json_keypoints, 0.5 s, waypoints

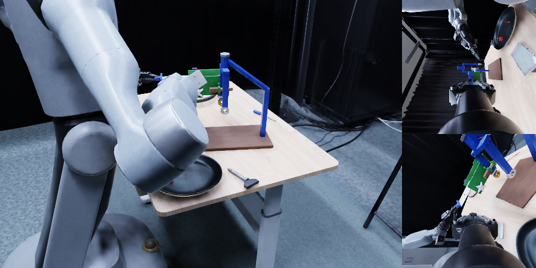R 256 84 176, 16 88 -44, 37 -46 -80, 0. L 255 190 212, 85 -53 1, 0 -3 -100, 10. Camera -24 -905 628, 33 81 -49, 93 -38 -1
{"right": {"points": [237.1, -22.1, 228.9, 252.1, 88.7, 184.2, 259.5, 79.4, 168.2]}, "left": {"points": [153.5, 253.6, 210.6, 255.2, 189.5, 197.3, 255.3, 190.4, 227.1]}}

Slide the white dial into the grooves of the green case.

{"right": {"points": [237.6, -21.6, 228.9, 252.4, 89.2, 184.2, 259.9, 79.9, 168.1]}, "left": {"points": [167.8, 248.4, 210.7, 269.3, 184.2, 202.3, 269.4, 184.9, 222.3]}}
